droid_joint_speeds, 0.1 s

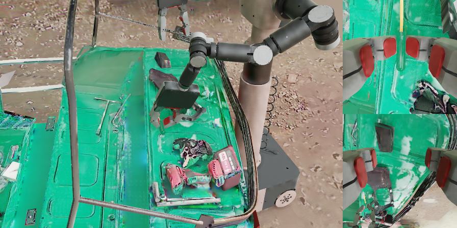R joints -34 98 -128 105 56 -133 -14, 364 -198 138, 1 21 -98, -100 -1 -1, 106. L joints -154 -93 126 -37 -44 76 79, 609 256 27, 23 -32 -92, -94 18 -30, 12. Camera 1106 1626 1344, -28 -70 -65, -93 37 0

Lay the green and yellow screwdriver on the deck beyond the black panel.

[0.00, 0.00, 0.00, 0.00, 0.00, 0.00, 0.00, 0.00, 0.02, -0.02, 0.00, 0.11, 0.00, -0.06, 0.04, 0.89]
